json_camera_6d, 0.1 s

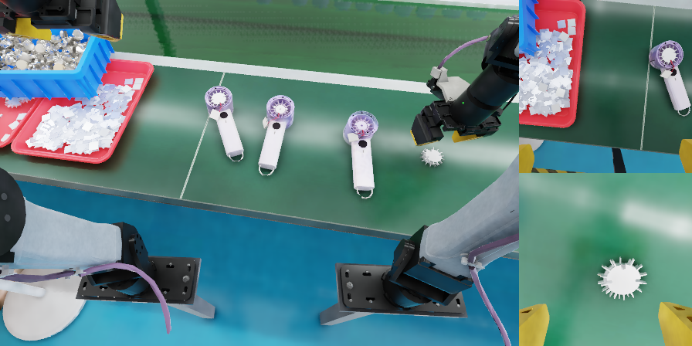R 366 -71 587, 0 41 91, 99 -10 5, 70. L -258 -201 408, 3 6 100, 100 3 -3, 89. Camera 549, -2 -51 -86
{"right": {"position": [0.366, -0.071, 0.587], "rotation": [-0.115, -0.905, 0.410, 0.993, -0.104, 0.049], "gripper": 0.070}, "left": {"position": [-0.258, -0.201, 0.408], "rotation": [0.031, -0.998, 0.063, 0.999, 0.029, -0.033], "gripper": 0.089}}

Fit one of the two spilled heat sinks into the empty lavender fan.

{"right": {"position": [0.377, -0.068, 0.587], "rotation": [-0.143, -0.874, 0.464, 0.990, -0.129, 0.063], "gripper": 0.070}, "left": {"position": [-0.258, -0.201, 0.408], "rotation": [0.031, -0.998, 0.063, 0.999, 0.028, -0.034], "gripper": 0.090}}
